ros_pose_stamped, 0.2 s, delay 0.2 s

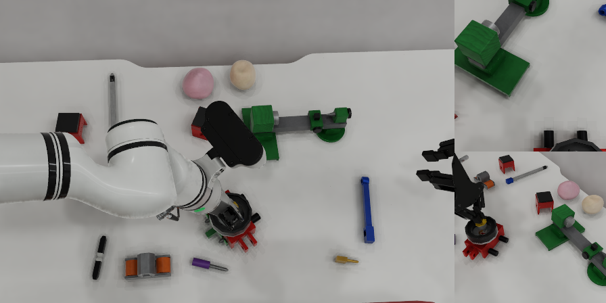R 359 -273 191, 30 60 -74, 89 -45 0, 28. L 346 21 92, 18 -28 -94, -85 -53 0, 6. Camera 95 37 796, 45 -2 -90, -5 -100 0
right_pose: {position: {x: 0.3594, y: -0.2729, z: 0.1913}, orientation: {x: -0.796, y: -0.488, z: -0.306, w: 0.187}}
right_gripper: {position: 0.0279}
left_pose: {position: {x: 0.3460, y: 0.0210, z: 0.0920}, orientation: {x: 0.862, y: -0.477, z: 0.150, w: 0.080}}
left_gripper: {position: 0.0063}

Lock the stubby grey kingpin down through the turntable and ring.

right_pose: {position: {x: 0.3592, y: -0.2731, z: 0.1912}, orientation: {x: -0.796, y: -0.488, z: -0.306, w: 0.187}}
right_gripper: {position: 0.0278}
left_pose: {position: {x: 0.3424, y: 0.0232, z: 0.0863}, orientation: {x: 0.859, y: -0.479, z: 0.154, w: 0.088}}
left_gripper: {position: 0.0000}
